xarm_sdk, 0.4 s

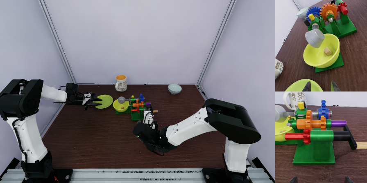R 258 -43 96, 94 11 -33, 11 -99 -1, 58. L 395 244 111, 24 -91 -33, -90 -8 -44, 26. Camera -171 6 665, 77 -1 -63, 0 -100 1
right.set_servo_cartesian([257.8, -42.9, 96.0, -178.1, -70.6, 4.7])
right.set_gripper_position(522)
left.set_servo_cartesian([394.6, 243.8, 111.4, -126.6, -56.9, -133.4])
left.set_gripper_position(231)

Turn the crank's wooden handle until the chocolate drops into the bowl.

right.set_servo_cartesian([257.7, -44.8, 93.9, -179.8, -70.5, 6.2])
right.set_gripper_position(517)
left.set_servo_cartesian([394.7, 243.8, 111.5, -126.6, -56.8, -133.5])
left.set_gripper_position(226)
